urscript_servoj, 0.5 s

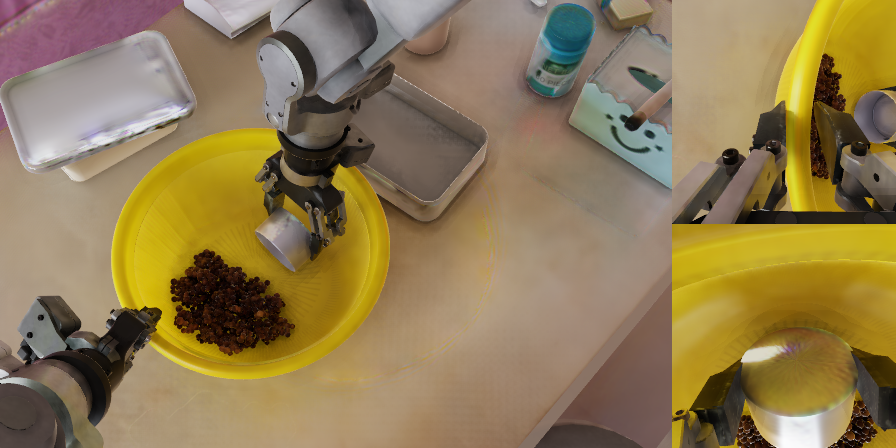R joints 21 69 -103 74 -123 24 25, 465 -65 36, 0 20 -98, -100 0 0, 64. L joints 14 -38 55 -89 -115 20 -12, 481 124 88, 34 -54 -77, -1 -82 57, 20. Camera 139 200 853, 33 -34 -88, -72 -70 0
servoj([0.3685, 1.1963, -1.7928, 1.2928, -2.1484, 0.4264, 0.4447]) # right
rq_move(69) # right
servoj([0.2436, -0.6638, 0.9548, -1.5507, -2.0076, 0.3483, -0.2079]) # left
rq_move(197) # left

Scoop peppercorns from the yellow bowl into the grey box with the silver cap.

servoj([0.3662, 1.1978, -1.7931, 1.2894, -2.1497, 0.4254, 0.4458]) # right
rq_move(188) # right
rq_move(255) # left
